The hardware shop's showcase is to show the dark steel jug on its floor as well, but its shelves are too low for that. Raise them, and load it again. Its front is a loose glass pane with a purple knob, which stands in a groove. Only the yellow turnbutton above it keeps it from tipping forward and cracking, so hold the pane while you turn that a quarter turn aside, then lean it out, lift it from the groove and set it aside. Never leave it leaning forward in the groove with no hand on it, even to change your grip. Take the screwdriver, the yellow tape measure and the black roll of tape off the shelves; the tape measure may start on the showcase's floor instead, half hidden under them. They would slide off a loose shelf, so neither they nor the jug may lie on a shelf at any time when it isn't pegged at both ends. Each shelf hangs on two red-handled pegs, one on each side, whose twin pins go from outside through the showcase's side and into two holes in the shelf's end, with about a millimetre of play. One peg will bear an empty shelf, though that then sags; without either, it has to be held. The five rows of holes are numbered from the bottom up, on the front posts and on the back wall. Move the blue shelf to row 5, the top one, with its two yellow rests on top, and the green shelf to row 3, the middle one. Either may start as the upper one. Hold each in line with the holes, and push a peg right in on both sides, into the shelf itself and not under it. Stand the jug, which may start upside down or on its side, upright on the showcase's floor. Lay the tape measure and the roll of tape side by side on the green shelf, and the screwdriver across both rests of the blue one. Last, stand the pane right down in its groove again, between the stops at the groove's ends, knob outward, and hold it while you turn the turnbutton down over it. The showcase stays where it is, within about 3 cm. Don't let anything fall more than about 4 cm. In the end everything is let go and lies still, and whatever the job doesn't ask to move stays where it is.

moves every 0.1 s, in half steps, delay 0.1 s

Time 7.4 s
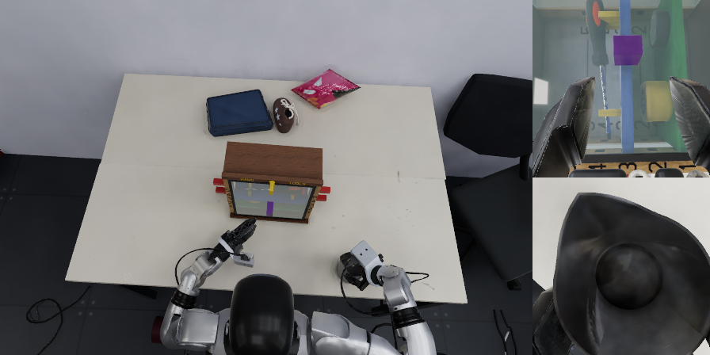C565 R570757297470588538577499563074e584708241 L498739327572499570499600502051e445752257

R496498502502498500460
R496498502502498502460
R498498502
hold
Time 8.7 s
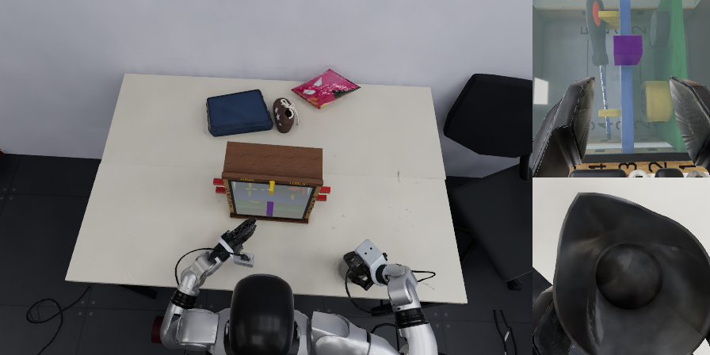C565 R574753297467587537576501565074e584707240 L498739327572499570499600502051e445752257

R562496501502494496490
R554500497500494498490
R550502495
R552502497500496498490
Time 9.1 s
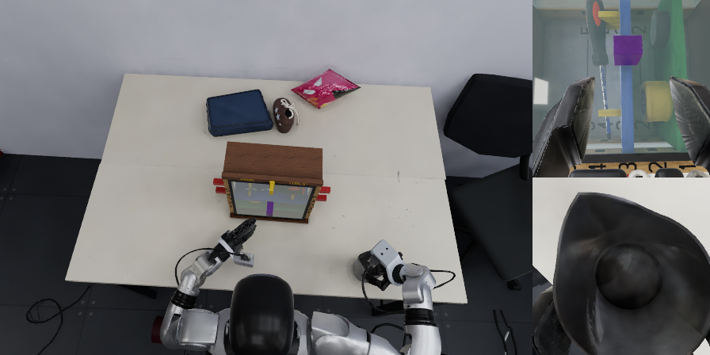C565 R584753297467587537574500567074e584706241 L498739327572499570499600502051e445752257

R536500498
R528500499
R524502499
R522502499500498498490
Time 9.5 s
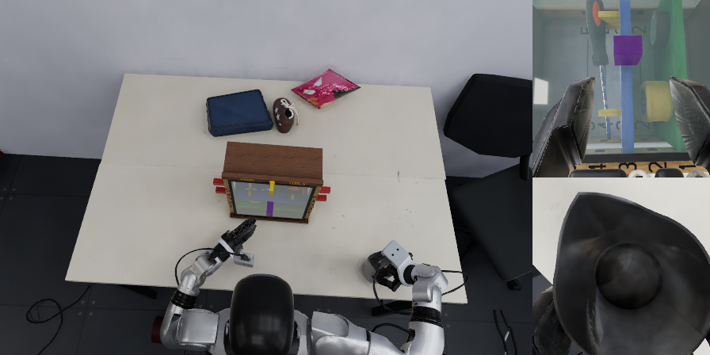C565 R590753296467587537573499568074e585706242 L498739327572499570499600502051e445752257

R514508499
R508512500
R504514500
R504510500
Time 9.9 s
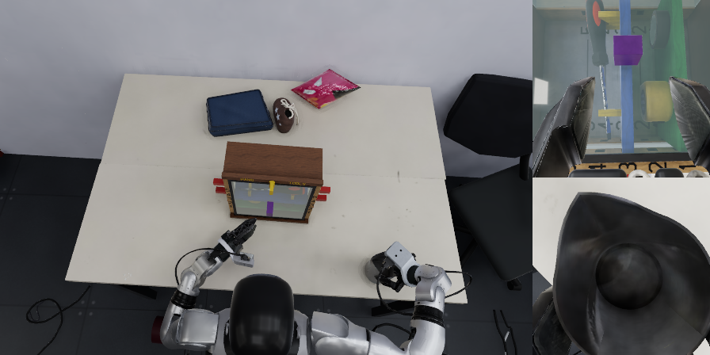C565 R591755296466587536572499569074e585707243 L498739327572499570499600502051e445752257

R504512502
R504514502
R502510502
R502506500
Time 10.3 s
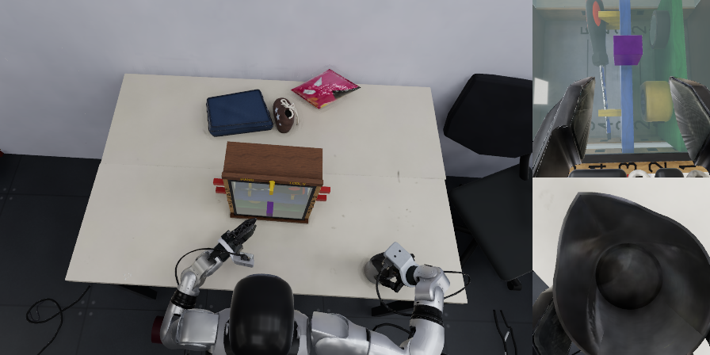C565 R591757296466587536572499569074e585707243 L498739327572499570499600502051e445752257

hold
hold
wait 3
R502500502
R500502500500500500514
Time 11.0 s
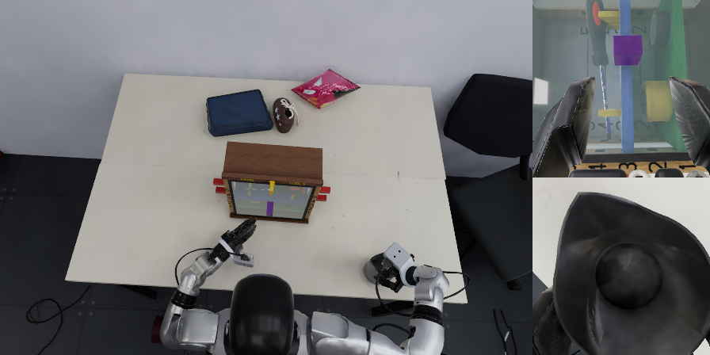C565 R591757296467587536572499569074e585708243 L498739327572499570499600502051e445752257

R500502500500500500510
R500500500500500500509
hold
hold
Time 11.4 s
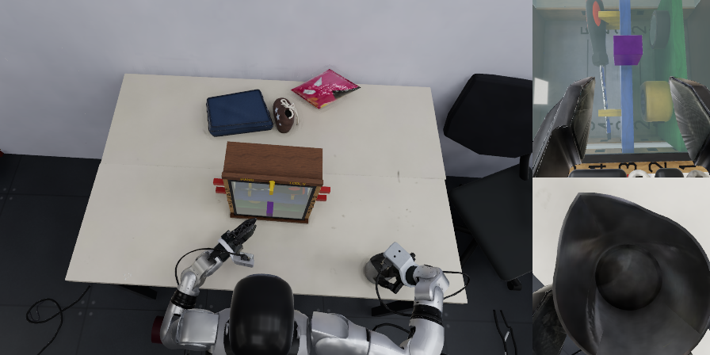C565 R592757296467587536572499569083e585708243 L498739327572499570499600502051e445752257

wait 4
R509480490
R517458481
R525440479
R525434483
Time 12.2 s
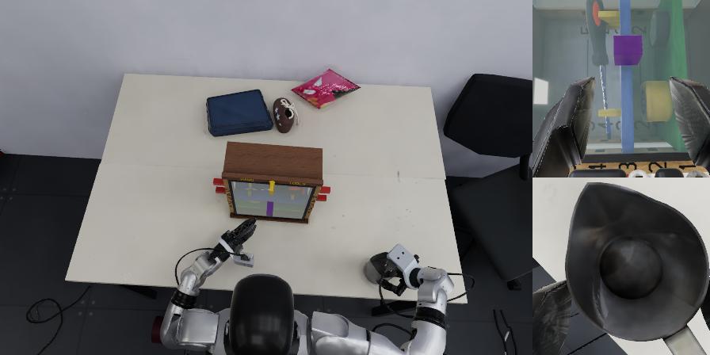C565 R594752293466587535572500569083e585706242 L498739327572499570499600502051e445752257

R511436489508500504500
R496438496512502505500
R468442510519502513500e493488476
R447444521525502517500e493490474
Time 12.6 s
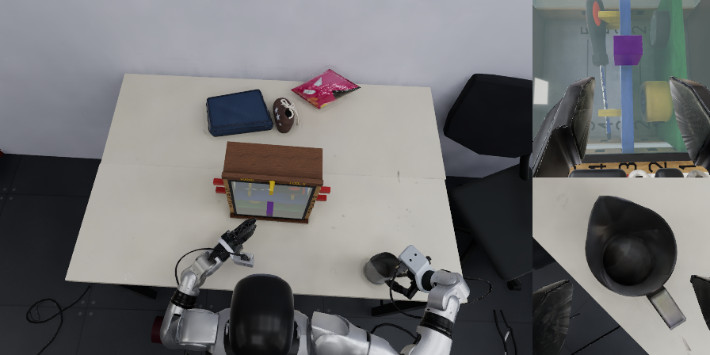C565 R594743291465585540573499568083e584705239 L498739327572499570499600502051e445752257

R430444532531502522500
R424446534535504524500
R437460525527502521500
R433466525525502521460
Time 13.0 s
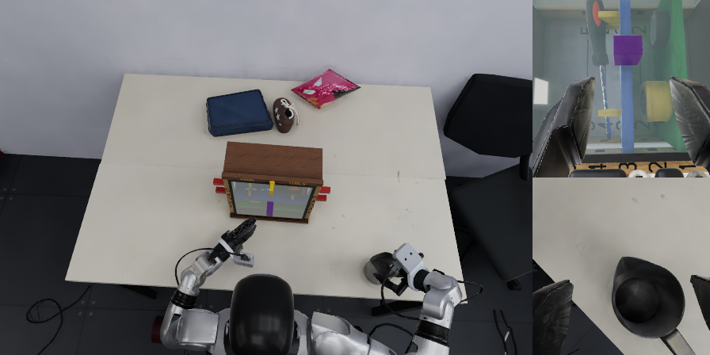C565 R583735296456571555575496566083e582706234 L498739327572499570499600502051e445752257

R429470528527504523460
R439476521523504521460
R437478521523502521478
R431476524527502523490
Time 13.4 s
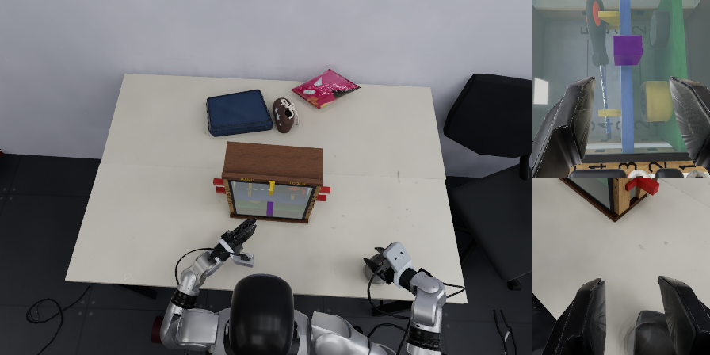C565 R574732301451559565577494563035e581710232 L498739327572499570499600502051e445752257

R441482517521502521500
R437484517521502521500
R431482522523502523500
R439484517521500521500
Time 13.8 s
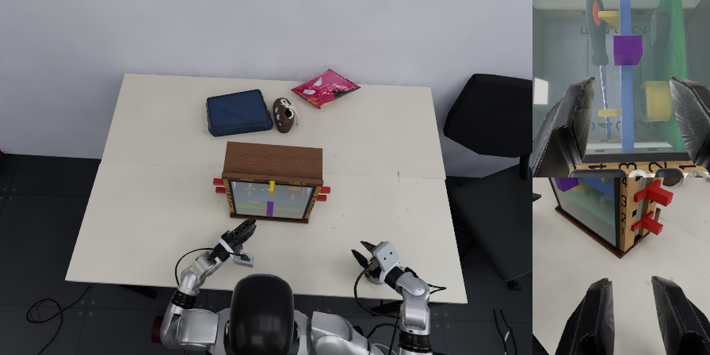C565 R563728306447539575580493560029e580716231 L498739327572499570499600502051e445752257

R435482517521500521500
R431480522525502523500
R439484517521500521500
R435484517521500521500
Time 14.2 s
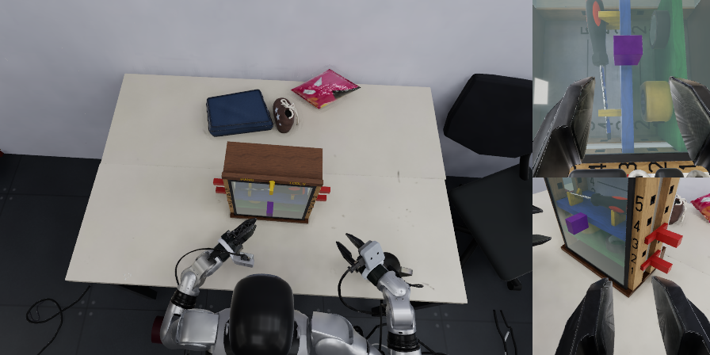C565 R552724310445522581582494557029e578723232 L498739327572499570499600502051e445752257

R429482522525502523500
R437484515521500521500
R435486515521500521500e491532520
R431484520525502521500e488538531
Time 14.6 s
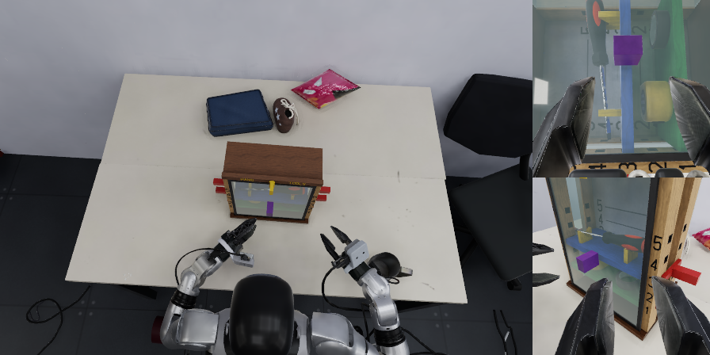C565 R544722314445506584583495555029e577730236 L498739327572499570499600502051e445752257

R437482515523500519500
R435484513523500519500
R427482516525500521500
R435484513521500519500
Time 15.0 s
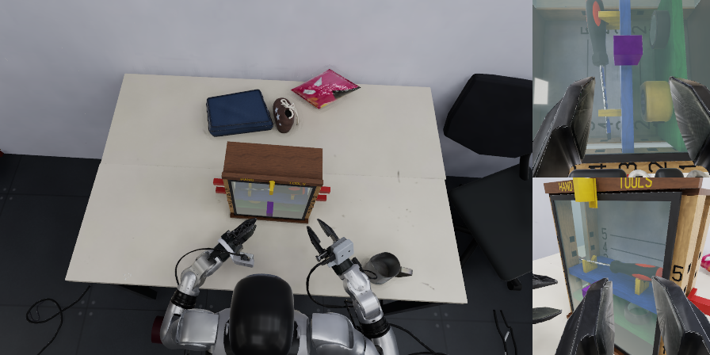C565 R534719318448487585586497552029e574737241 L498739327572499570499600502051e445752257

R432488509521498517500
R436486509521500517500e464534542
R436482511523500517500e462534544
R452490502514496509500
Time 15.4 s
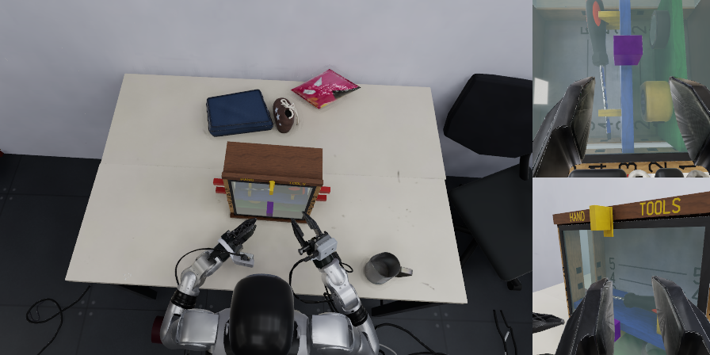C565 R524716322453470583587499549029e567746249 L498739327572499570499600502051e445752257

R460492500512496509500
R464488500512498509500
R462484500513498511500
R466486498512498509500
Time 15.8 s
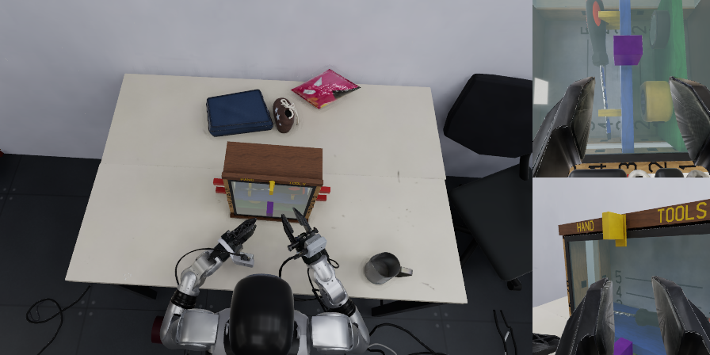C565 R519715325455462581588500548029e562749254 L498739327572499570499600502051e445752257

R470488498510496507500
R472488495510496507500
R472486495510496505500
R472486493510496507500
